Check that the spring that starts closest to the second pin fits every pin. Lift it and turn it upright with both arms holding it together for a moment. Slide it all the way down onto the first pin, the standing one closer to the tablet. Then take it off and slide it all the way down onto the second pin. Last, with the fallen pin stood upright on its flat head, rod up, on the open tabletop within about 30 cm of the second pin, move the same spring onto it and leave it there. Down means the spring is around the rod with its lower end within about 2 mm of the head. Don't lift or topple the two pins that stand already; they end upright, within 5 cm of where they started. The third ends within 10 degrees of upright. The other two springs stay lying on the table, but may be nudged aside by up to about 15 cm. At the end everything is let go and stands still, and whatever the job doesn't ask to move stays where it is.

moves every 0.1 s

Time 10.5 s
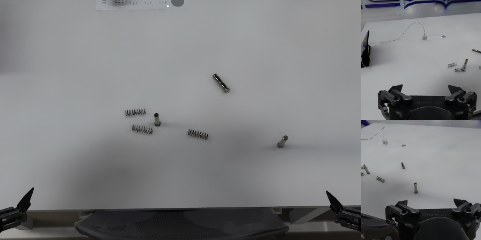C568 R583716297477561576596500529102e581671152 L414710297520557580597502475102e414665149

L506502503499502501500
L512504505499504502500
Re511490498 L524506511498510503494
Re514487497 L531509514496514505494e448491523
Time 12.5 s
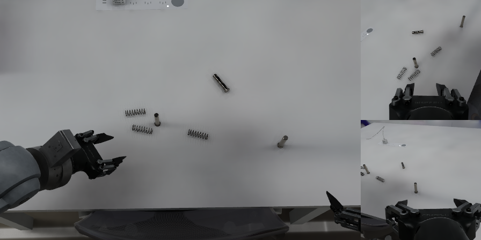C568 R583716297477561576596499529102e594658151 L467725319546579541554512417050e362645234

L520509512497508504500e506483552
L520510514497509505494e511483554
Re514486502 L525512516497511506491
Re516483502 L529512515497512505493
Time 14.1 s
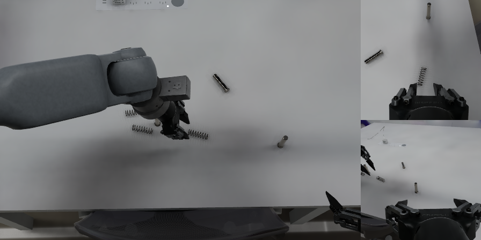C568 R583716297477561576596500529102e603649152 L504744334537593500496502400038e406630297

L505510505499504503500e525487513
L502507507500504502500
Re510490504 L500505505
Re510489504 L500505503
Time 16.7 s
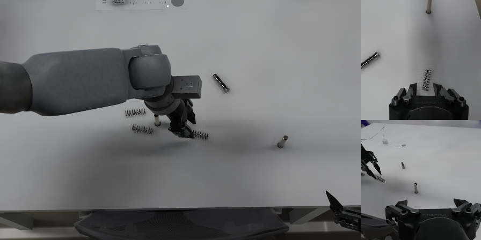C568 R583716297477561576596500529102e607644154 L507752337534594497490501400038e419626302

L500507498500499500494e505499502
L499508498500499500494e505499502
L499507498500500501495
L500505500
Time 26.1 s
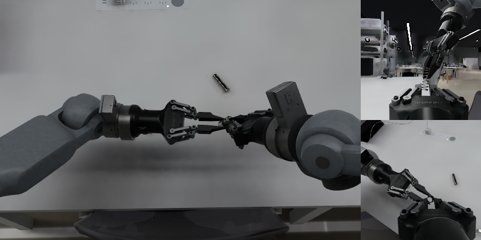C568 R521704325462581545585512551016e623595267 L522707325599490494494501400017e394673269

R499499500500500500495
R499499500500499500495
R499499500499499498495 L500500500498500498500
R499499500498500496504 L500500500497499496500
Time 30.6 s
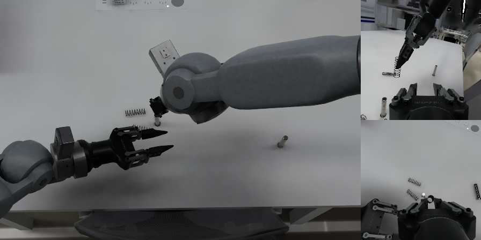C568 R489720341481593531585500552016e575597302 L493726323590530531537482409037e370662241

R481523509e491534511 L491510493497495512500
R485529506 L488512493497493515500
R491526502 L487511492496493515500
R496518502 L490510491496493515500
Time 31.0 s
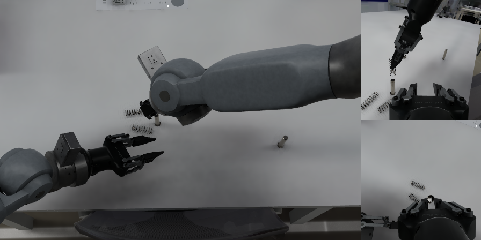C568 R484730344481593531585500552016e572609306 L486733321577552538551487415037e366656238

R500509501e505517502 L490509494497493516500
R500504500e508515501 L492507494497494514500e500502497
R498501499 L497502496498496508500e501504498
R498500499 L498502497498497506500
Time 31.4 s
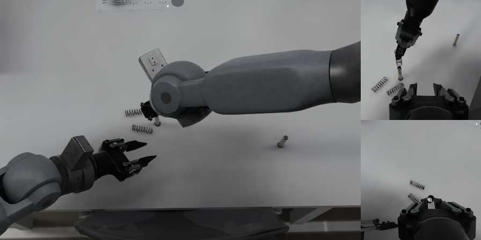C568 R484732344481593531586500552016e573614306 L481737320563566542560494420037e366655237

L496504497498497507500
L497503499499497507500
Re503506500 L499501499499497505500
Re503506500 L500500500500498503500
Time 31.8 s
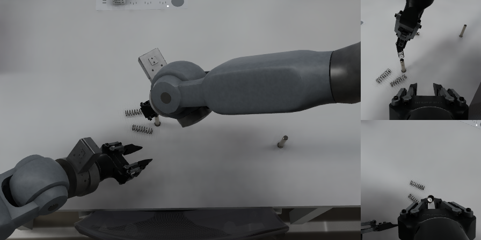C568 R484732345481593531585500552016e574614306 L479739319554572543564498423037e366656238

L499500500500499503500
L498502499499499503500e500496508
L499501500499498503500e500495509
L498502500
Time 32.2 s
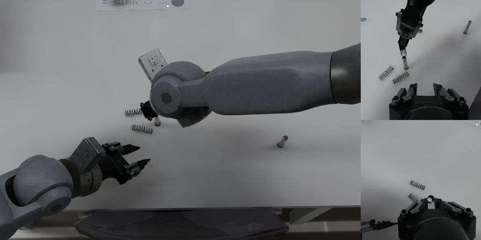C568 R484732344481593531585500552016e574615306 L478739319550575543566500425037e366655240

hold
hold
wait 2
R500503500
R500505500
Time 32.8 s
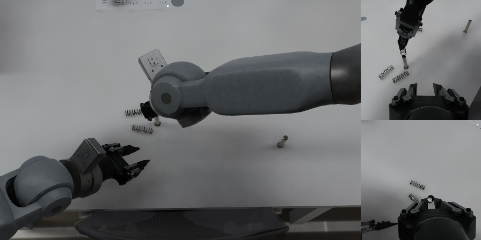C568 R484732344481593531585500552016e574615306 L478740319549575543566500425037e366655240

R500504500
R500503500
R499503500
R500504500
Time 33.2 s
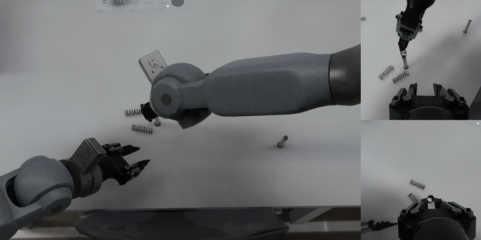C568 R484733344481593531585500552016e574616306 L478740319550575543566500425037e366655240

R500504500
R500505501
R500504501
R500504500
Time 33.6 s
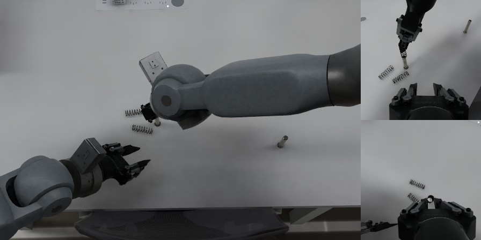C568 R484735344481593531585500552016e574617306 L478740319550575543566500425037e366655240

R499504500
R499505500
R500505500
R500504500
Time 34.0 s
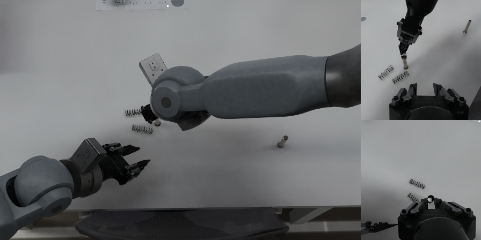C568 R484736344481593531585500552016e573618306 L478740319550575543566500425037e366655240

R500502500
hold
hold
R500505501
R500509501
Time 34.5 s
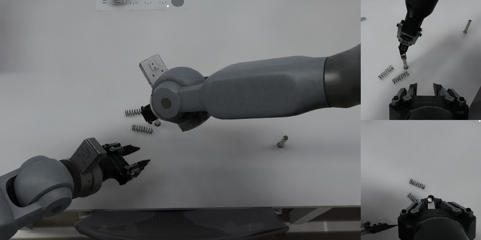C568 R483737345481593531585500552016e573619307 L478740319550575543566500425037e366655240

R500516499
R500518499
R501513499
R501510500
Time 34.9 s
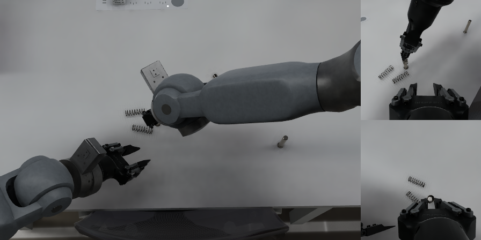C568 R484743344481593531585500552016e572622307 L478740319550575543566500425037e366655240

R499509501
R500511499
R500509500
R501506500
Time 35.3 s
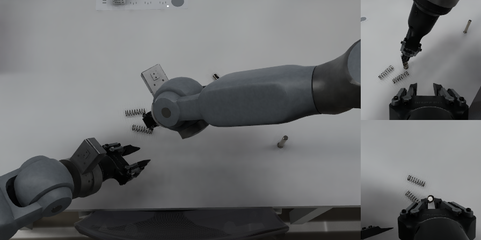C568 R484746344481593531585500552016e571624307 L478740319550575543566500425037e366655240

R500505500
R500506500
R500507500
R500506500
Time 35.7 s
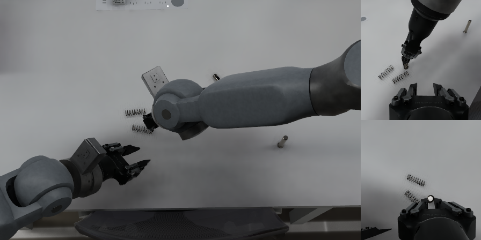C568 R484748344481593531585500552016e570625307 L478740319550575543566500425037e366655240

R500503500
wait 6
R500498499
R500496499
R500487499
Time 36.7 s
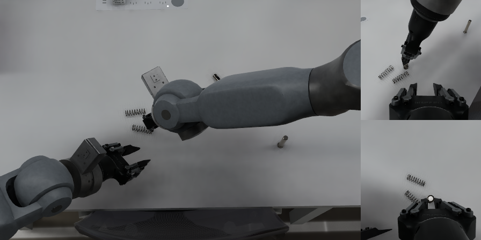C568 R484748344481593531585500552016e570625307 L478740319550575543566500425037e366655240

R500478500
R499469503
R499466502
R503464501
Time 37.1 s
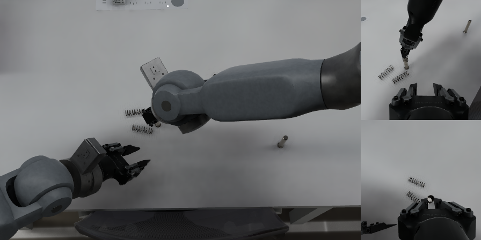C568 R484738344481593530586500552016e574619306 L478740319550575543566500425037e366655240

R506464500
R518470499
R526475497
R526482496
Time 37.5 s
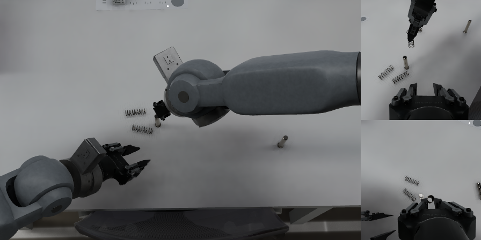C568 R492728343481593531586500552016e582611303 L478740319550575543566500425037e366655240

R527487495
R532491494
R537491494
R536492493
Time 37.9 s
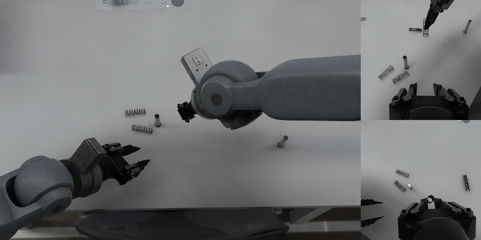C568 R505725340481593531585500552016e593607298 L478740319550575543566500425037e366655240

R536493493
R536494493e527484481
R523495495e514484488
R523495497
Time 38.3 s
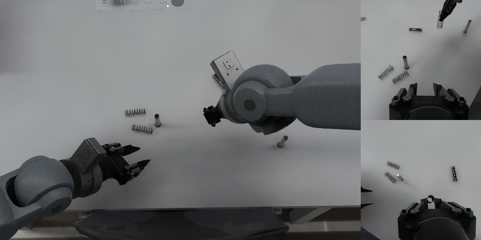C568 R516724338481593531585500552016e603603291 L478740319550575543566500425037e366655240

R529495496
R538496494
R523496496
R522496496e512487485
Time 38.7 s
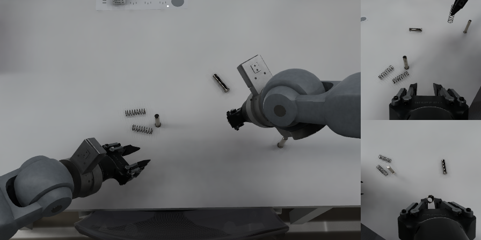C568 R528724335481593530585501552016e612602284 L478740319550575543566500425037e366655240

R528496495e515485481
R538497495
R524497496
R523498496
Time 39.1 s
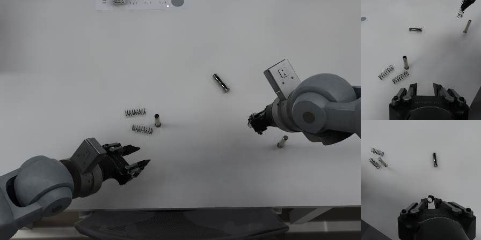C568 R539723333481593531585500552016e618599276 L478740319550575543566500425037e366655240

R529498495e514490479
R537499494e516488474
R535500496
R531503496
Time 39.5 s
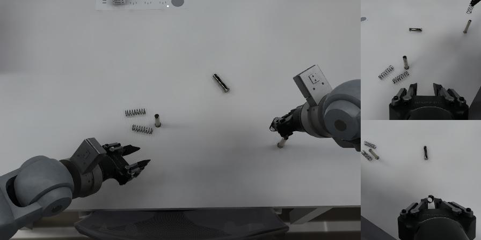C568 R552724331481593531585500552016e624597268 L478740319550575543566500425037e366655240

R526504495
R516501498e502490491
R510504500e495488500
R508507502
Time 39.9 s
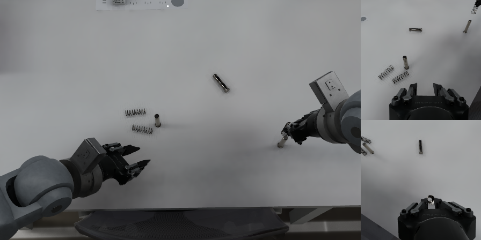C568 R558727329481593531585500552016e625595265 L478740319550575543566500425037e366655240

R508509500
R505507500
R504506500e496496504
R502503501e495494504
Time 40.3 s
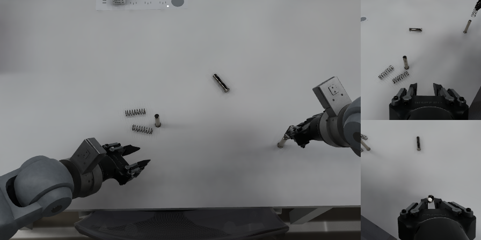C568 R561730328481593530585500552016e625596266 L478740319550575543566500425037e366655240

R502503501
R500502503
R500504502
R499505502
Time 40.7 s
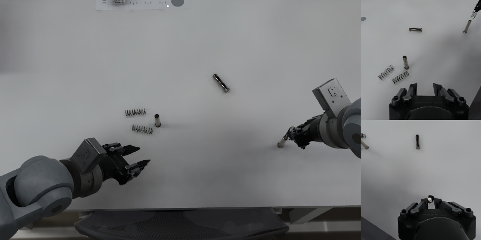C568 R561732328481593530585500552016e624596267 L478740319550575543566500425037e366655240

R499503502
R499500502
R499497503
R499497503
R499498502
R499498502
hold
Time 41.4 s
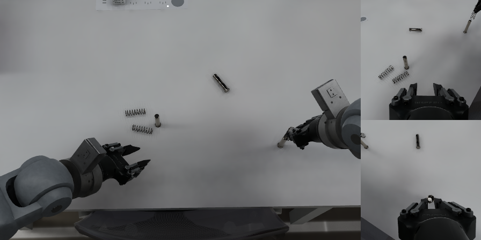C568 R561733329481593531585500552016e623596268 L478740319550575543566500425037e366655240

hold
hold
hold
R500502501
R500504502
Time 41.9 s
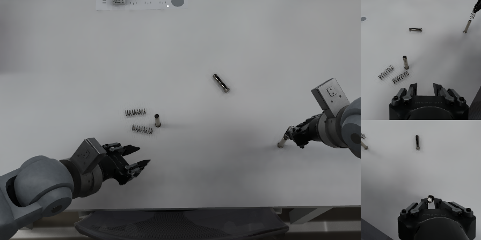C568 R561732330481593531585500552016e623596268 L478740319550575543566500425037e366655240

R500505501
R500505499
R500505499
R500505499
